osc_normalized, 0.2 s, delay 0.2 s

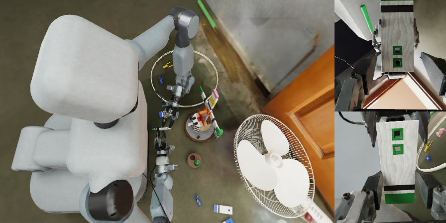R 128 138 212, -5 100 4, 62 7 -78, 41. L 163 144 238, -37 -85 -37, 62 7 -78, 57. Camera 159 -190 1290, 1 38 -93, 100 -3 0

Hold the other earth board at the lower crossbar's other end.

[0.000, 0.000, 0.000, 0.000, 0.000, 0.000, 1.00, 0.018, 0.039, 0.019, -0.002, 0.002, 0.001, -0.17]
